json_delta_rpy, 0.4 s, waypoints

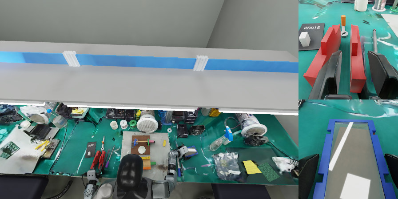R 295 -397 23, 31 -87 -39, -94 -34 1, 81. L 129 307 71, 96 6 -26, 7 -100 1, 33. Camera -48 -66 1090, 64 3 -76, 7 -100 2

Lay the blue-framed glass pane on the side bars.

{"right": {"position": {"x": 1.3, "y": -4.6, "z": 0.8}, "rotation": {"roll": -0.3, "pitch": -0.4, "yaw": -0.2}}, "left": {"position": {"x": 0.0, "y": -0.2, "z": 0.0}, "grip": 0.41}}
